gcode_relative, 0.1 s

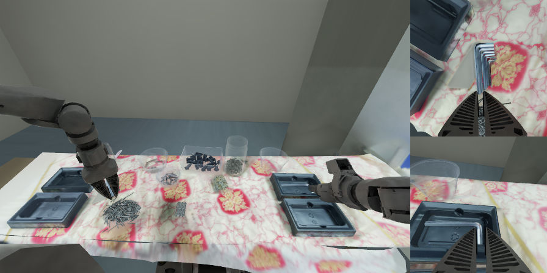R 204 -412 28, 68 -12 -73, -4 -99 12, 17. L 186 379 18, 0 -1 -100, 56 -83 1, 11. Base. Camera -233 26 557, 84 -1 -54, -1 -100 0

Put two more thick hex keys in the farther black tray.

T1 G91 G1 X0.0 Y-0.9 Z3.9 A-0.3 B-0.1 C0.0 S17.9
T2 G91 G1 X-0.5 Y-0.4 Z0.3 A0.0 B0.0 C0.0 S6.6
